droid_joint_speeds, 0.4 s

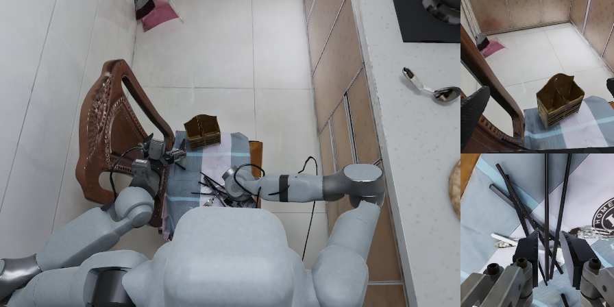R joints -1 63 -74 103 -63 41 -57, 336 4 114, 12 13 -98, -69 72 1, 23. L joints 74 -23 -14 -142 -71 20 -47, 452 213 417, 88 -11 -46, -13 -99 -1, 100. Camera 4 -3 1379, 38 1 -92, 5 -100 1

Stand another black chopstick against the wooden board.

[0.08, 0.03, -0.12, -0.01, 0.02, -0.07, 0.05, 0.76, 0.00, 0.00, 0.00, 0.00, 0.00, 0.00, 0.00, 0.00]
